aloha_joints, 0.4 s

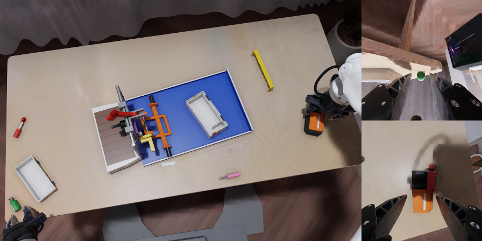R joints 4 -40 -52 -51 145 58 -14, 435 -481 54, -3 4 -100, -37 -93 -2, 66. L joints -49 -3 122 -111 79 43 -35, 266 507 21, 67 42 -62, -54 84 -1, 37. Camera 172 15 999, 31 -4 -95, -14 -99 0
[-0.856, -0.046, 2.131, -1.932, 1.385, 0.749, -0.615, 0.43, 0.076, -0.692, -0.902, -0.885, 2.531, 1.004, -0.238, 0.76]

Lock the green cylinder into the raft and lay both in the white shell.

[-0.871, -0.005, 2.109, -1.897, 1.401, 0.705, -0.604, 0.38, 0.064, -0.719, -0.952, -0.865, 2.536, 0.983, -0.196, 0.72]
